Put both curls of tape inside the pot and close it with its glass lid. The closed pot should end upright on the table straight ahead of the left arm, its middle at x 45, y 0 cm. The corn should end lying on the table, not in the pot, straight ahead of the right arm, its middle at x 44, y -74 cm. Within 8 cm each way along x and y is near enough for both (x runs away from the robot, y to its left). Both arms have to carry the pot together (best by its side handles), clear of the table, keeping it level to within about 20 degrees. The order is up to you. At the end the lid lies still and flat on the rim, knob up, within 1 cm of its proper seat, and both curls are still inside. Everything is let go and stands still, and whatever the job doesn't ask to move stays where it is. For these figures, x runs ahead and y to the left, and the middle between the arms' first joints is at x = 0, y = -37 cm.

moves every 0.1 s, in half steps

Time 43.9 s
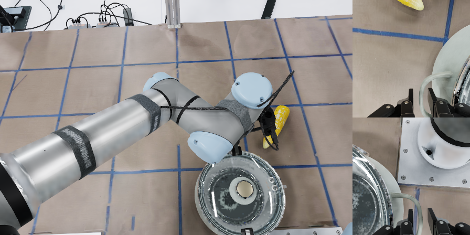C564 R542675234525597504514501401025 L531675311500600500514500401025

hold
hold
hold
hold
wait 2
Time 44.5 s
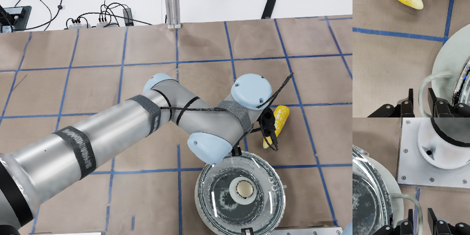C564 R542675234526597504514501401025 L530675311500600500514500401025

R500500500498500499475 L502498501500500500476
R500500500498500499475 L502498501500500500476
R500500500498500499475 L502498501500500500475
hold
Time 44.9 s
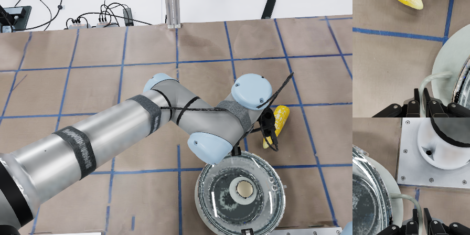C564 R542675234526596504514500401011 L530675311500600500514500401009

R499498502500500500487 L499498502500500500491
R498498499500500500492 L499498502500500500492
R500498500502500501492 L499498502502500501492
R500498500502500501492 L499498502503500499492
R500486500 L499486502
R500474500 L501474503
